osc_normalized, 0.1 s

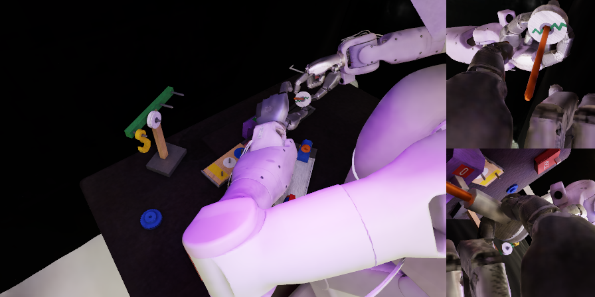R 410 -97 194, -17 62 -77, -97 -24 1, 14, tips -52 -84 193, -47 -103 193, -28 -77 100, -9 -79 93, 10 -87 83. L 391 -11 236, 15 -90 -42, 91 -5 42, 59, tips -57 63 199, -55 131 200, -23 75 103, -3 77 97, 16 85 87. Camera 59 525 703, 52 -42 -75, -63 -78 -1

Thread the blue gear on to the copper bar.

[0.000, 0.000, 0.000, 0.000, 0.000, 0.000, 1.00, 0.000, 0.000, 0.000, 0.000, 0.000, 0.000, 0.000, 0.000, 0.000, 0.000, 0.000, 0.000, 0.000, 0.000, 0.000, -0.020, 0.078, 0.059, 0.000, 0.000, 0.000, -0.29, 0.000, 0.000, 0.000, 0.000, 0.000, 0.000, 0.000, 0.000, 0.000, 0.000, 0.000, 0.000, 0.000, 0.000, 0.000]
